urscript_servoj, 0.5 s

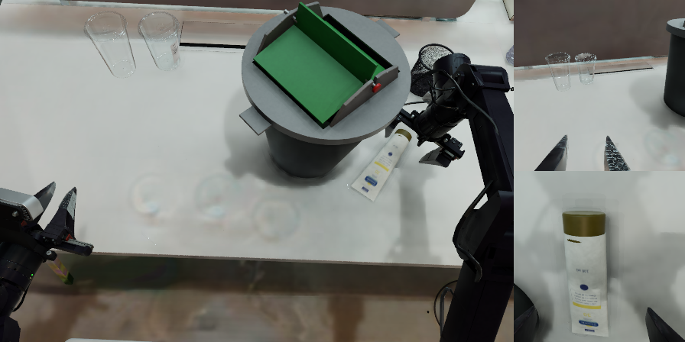R joints -4 134 126 -76 -7 32, 482 -310 73, 9 12 -99, -57 -81 -15, 84. L joints 19 30 26 -6 30 6, 274 303 243, 97 -19 -17, -20 -98 -1, 32. Camera 56 10 793, 44 0 -90, 4 -100 2
servoj([-0.0729, 2.3438, 2.2034, -1.3184, -0.1254, 0.5521]) # right
rq_move(11) # right
servoj([0.3275, 0.5271, 0.4553, -0.1065, 0.5182, 0.1048]) # left
rq_move(163) # left

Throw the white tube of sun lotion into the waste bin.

servoj([-0.0620, 2.3560, 2.0909, -1.1898, -0.1215, 0.5607]) # right
rq_move(7) # right
rq_move(162) # left
